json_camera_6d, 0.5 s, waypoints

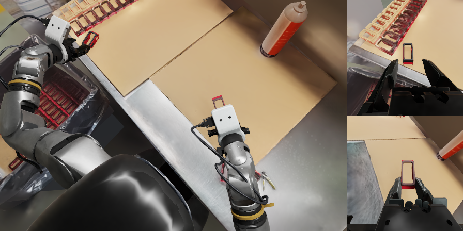R 130 -3 635, -5 -60 80, 94 -31 -17, 27. L -284 -218 724, 34 -48 81, 90 41 -13, 50. Camera 693, 0 -26 -96
{"right": {"position": [0.130, -0.003, 0.635], "rotation": [-0.347, -0.736, -0.581, 0.936, -0.305, -0.173], "gripper": 0.027}, "left": {"position": [-0.284, -0.218, 0.724], "rotation": [0.271, -0.773, -0.574, 0.900, 0.415, -0.133], "gripper": 0.050}}

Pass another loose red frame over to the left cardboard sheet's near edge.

{"right": {"position": [0.090, 0.013, 0.605], "rotation": [-0.692, -0.389, -0.609, 0.683, -0.625, -0.377], "gripper": 0.014}, "left": {"position": [-0.284, -0.218, 0.724], "rotation": [0.270, -0.773, -0.574, 0.900, 0.414, -0.135], "gripper": 0.050}}
